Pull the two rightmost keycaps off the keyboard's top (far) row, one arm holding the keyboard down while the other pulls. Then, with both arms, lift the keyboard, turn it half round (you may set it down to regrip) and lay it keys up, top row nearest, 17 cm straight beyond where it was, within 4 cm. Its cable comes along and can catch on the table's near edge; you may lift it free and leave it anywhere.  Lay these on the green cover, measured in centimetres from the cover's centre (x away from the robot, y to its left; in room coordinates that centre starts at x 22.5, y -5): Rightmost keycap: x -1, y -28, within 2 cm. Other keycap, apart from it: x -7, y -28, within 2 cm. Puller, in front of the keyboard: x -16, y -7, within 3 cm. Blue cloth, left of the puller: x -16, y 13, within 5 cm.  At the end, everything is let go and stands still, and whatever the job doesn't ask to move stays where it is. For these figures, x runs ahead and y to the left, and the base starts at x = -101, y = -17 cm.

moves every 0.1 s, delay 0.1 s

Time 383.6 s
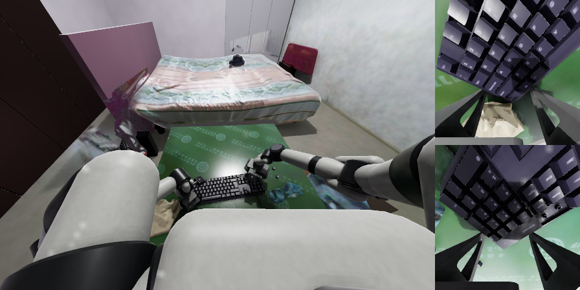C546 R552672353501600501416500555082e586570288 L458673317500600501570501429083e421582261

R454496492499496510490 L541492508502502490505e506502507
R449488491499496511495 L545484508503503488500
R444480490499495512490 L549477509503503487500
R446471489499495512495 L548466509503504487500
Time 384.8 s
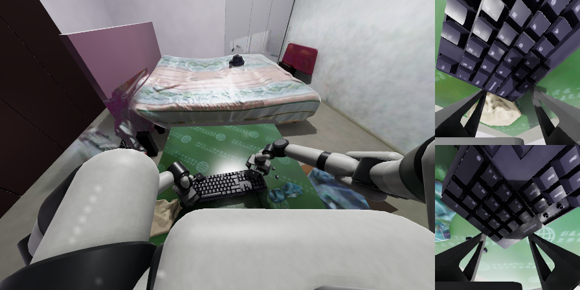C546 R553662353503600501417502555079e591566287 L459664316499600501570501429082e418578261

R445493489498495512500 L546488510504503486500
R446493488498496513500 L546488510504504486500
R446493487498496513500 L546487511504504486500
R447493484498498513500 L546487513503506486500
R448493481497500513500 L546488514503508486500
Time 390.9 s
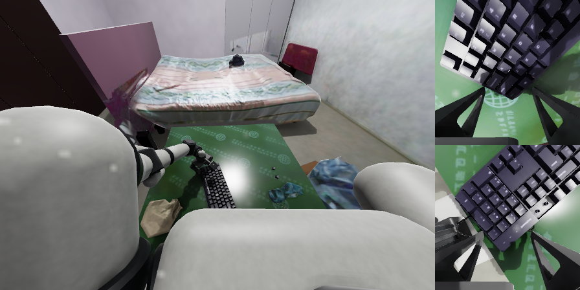C546 R525671277463591518542499591088e606578244 L474671365503600497440499420088e448568298

R504480491 L497479505
R503474491 L497470504
R502482492 L495479504
R505496494 L494493502
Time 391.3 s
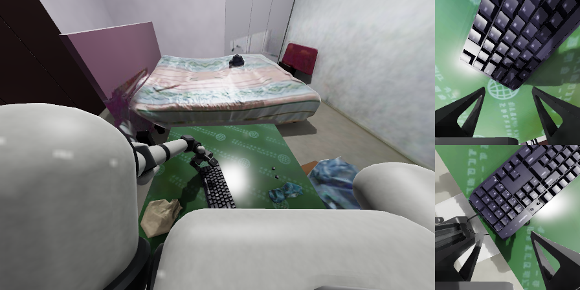C546 R525662276462590519542499591088e609574243 L475664367504600497439500421088e445565298

R503501493497499498500 L498500499
R502501492497499499500 L498502497
R500500493 L498502497
R499500493 L499502498
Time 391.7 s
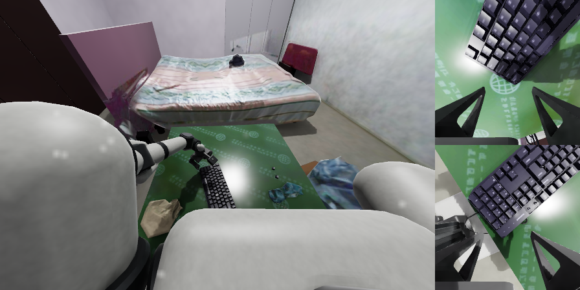C546 R526662276463591519542498591088e610573244 L474662368504600498439501421088e444563298

R500500494
R500500496
R501500498
hold
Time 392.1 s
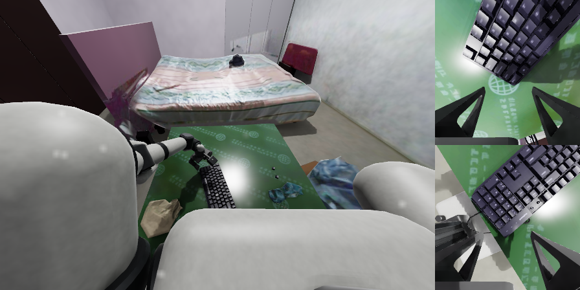C546 R526662275463591517542500591088e610573244 L474663367504600497439500421088e444564298

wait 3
B500498506
B500495512
B500493516
B500490518
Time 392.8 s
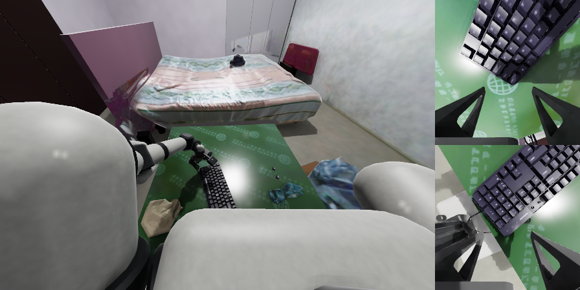C546 R526662275462591517541500591088e610572244 L473663367503600497440500420088e444564298

B500490519
B500489519
B500489519
B500489519
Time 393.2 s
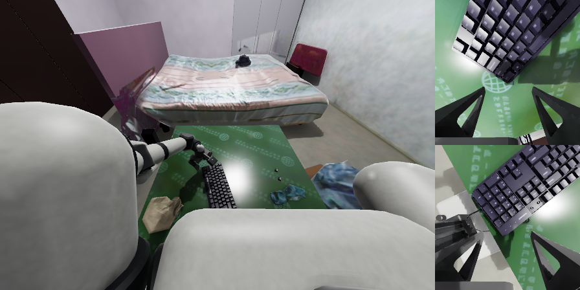C545 R526658279462591516540500592088e610568249 L472658370503600497441500420088e444559301

B500489519
B500489518
B500489518
B500489519
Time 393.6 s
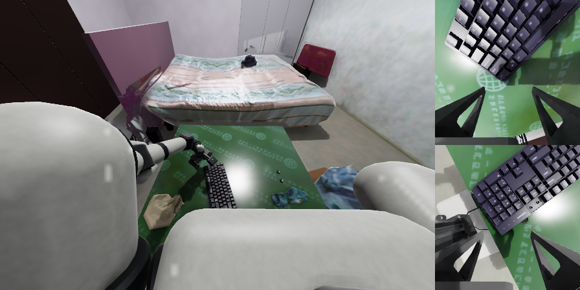C545 R528667278462591516539500592088e612577249 L473668369503600497441500419088e445569299

B500489519
B501489519
B501489519
B501489519
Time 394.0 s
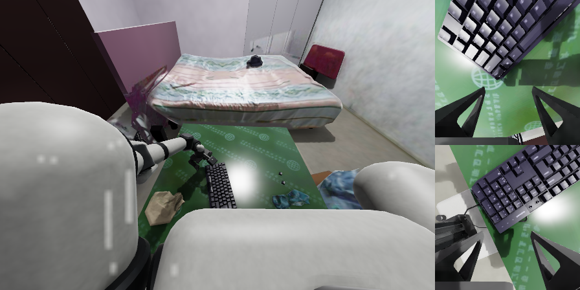C545 R533664279462591517541500591088e616575248 L479665371503600497440500420088e451566301

B501489519
B501489519
B501489518
B501488518
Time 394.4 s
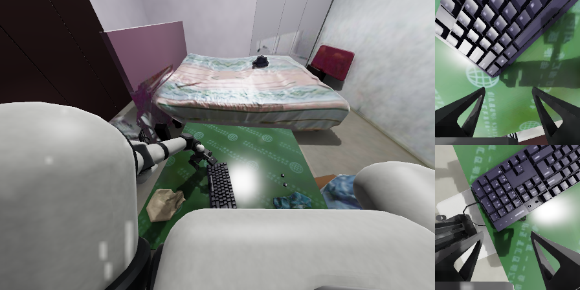C545 R529660278462591516540500592088e613571249 L474661369503600497441500419088e446562300

B501488518
B501488519
B501489519
B501489519
